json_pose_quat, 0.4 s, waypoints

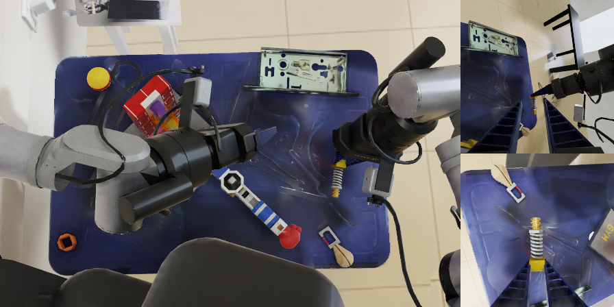R 365 -148 123, -36 22 -91, -12 95 27, 20. L 352 3 263, 60 -54 -58, 10 -68 73, 32. Camera 138 -1 1166, 18 5 -98, 28 -96 0
{"right": {"position": [0.365, -0.148, 0.123], "rotation": [0.172, 0.086, -0.973, -0.126], "gripper": 0.020}, "left": {"position": [0.352, 0.003, 0.263], "rotation": [0.364, 0.874, 0.169, 0.274], "gripper": 0.032}}

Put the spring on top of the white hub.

{"right": {"position": [0.377, -0.108, 0.162], "rotation": [0.202, -0.034, -0.956, -0.212], "gripper": 0.000}, "left": {"position": [0.352, 0.003, 0.256], "rotation": [0.366, 0.872, 0.170, 0.275]}}
